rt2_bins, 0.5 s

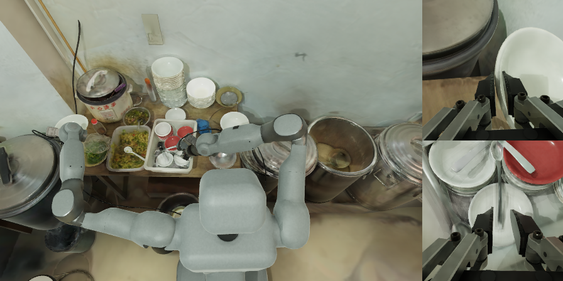R 453 198 80, 30 44 -85, 89 -45 8, 22. L 550 834 136, 38 59 -71, 92 -16 36, 9. Camera -144 43 1189, 52 0 -85, -3 -100 -1

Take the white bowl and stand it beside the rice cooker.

0 128 128 128 128 128 128 199 131 132 91 127 129 131 255
